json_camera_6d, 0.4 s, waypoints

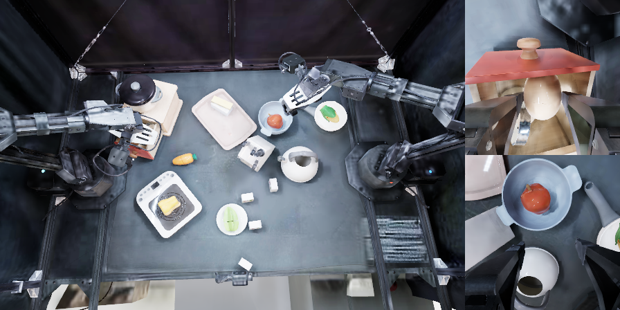R 193 -146 926, -18 24 96, 84 -47 27, 56. L -319 -58 973, -23 20 95, -93 -32 -16, 41. Camera 974, 0 -34 -94
{"right": {"position": [0.193, -0.146, 0.926], "rotation": [-0.514, -0.850, 0.115, 0.840, -0.471, 0.270], "gripper": 0.056}, "left": {"position": [-0.319, -0.058, 0.973], "rotation": [-0.270, 0.927, -0.260, -0.935, -0.317, -0.159], "gripper": 0.041}}

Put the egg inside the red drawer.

{"right": {"position": [0.193, -0.146, 0.926], "rotation": [-0.515, -0.850, 0.112, 0.839, -0.473, 0.271], "gripper": 0.056}, "left": {"position": [-0.329, -0.052, 0.990], "rotation": [-0.262, 0.924, -0.278, -0.929, -0.319, -0.188], "gripper": 0.001}}
